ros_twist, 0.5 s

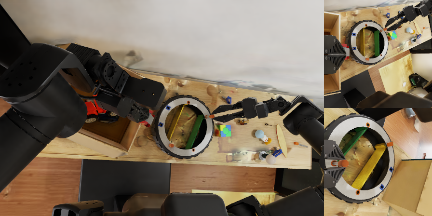R 356 -261 137, -25 66 -71, 94 35 -1, 15. L 314 113 419, -20 -54 -82, -94 34 0, 0. Camera 277 230 1019, 9 -27 -96, 8 -96 28

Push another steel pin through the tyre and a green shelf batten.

right_twist: {linear: {x: 0.001, y: 0.000, z: -0.020}, angular: {x: 0.00, y: 0.00, z: 0.00}}
right_gripper: {position: 0.012}
left_twist: {linear: {x: 0.000, y: 0.000, z: 0.000}, angular: {x: 0.00, y: 0.00, z: 0.00}}
left_gripper: {position: 0.000}
